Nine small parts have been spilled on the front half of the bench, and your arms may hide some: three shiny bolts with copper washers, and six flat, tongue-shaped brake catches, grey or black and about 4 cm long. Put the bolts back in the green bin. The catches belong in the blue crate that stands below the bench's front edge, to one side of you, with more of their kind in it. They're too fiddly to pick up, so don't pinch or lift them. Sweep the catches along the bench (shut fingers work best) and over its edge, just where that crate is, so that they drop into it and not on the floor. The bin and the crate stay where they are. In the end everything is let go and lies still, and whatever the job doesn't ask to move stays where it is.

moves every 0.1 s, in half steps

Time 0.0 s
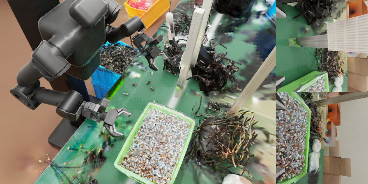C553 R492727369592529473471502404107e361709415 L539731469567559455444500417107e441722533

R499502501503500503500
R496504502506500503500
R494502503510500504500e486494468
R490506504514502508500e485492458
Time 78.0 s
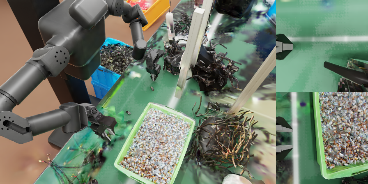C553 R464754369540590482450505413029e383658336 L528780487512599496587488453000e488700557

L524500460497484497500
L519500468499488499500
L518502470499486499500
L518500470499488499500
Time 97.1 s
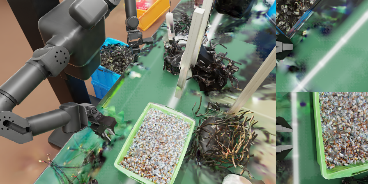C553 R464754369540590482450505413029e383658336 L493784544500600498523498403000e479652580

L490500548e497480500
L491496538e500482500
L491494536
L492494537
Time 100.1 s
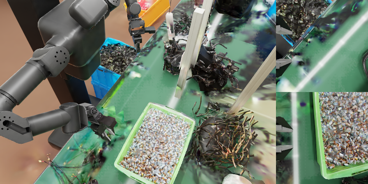C553 R464754369540590482450505413029e383658336 L497762545500600500523500403053e468635581

hold
hold
hold
hold
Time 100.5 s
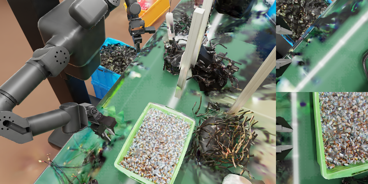C553 R464754369540590482450505413029e383658336 L497762545500600500523500403053e468635581

done
